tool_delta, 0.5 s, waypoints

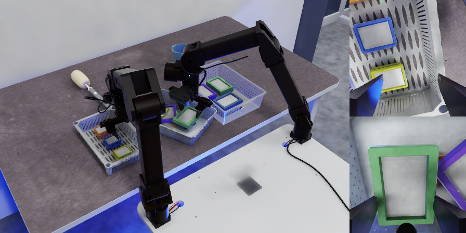R 56 897 1107, 1 100 1, -80 0 60, 66. L -157 884 973, 3 100 6, 92 -5 40, 69. Camera 955, 0 64 77, 100 0 0

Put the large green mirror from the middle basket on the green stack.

R432503453502498558494 L536563491478513565488
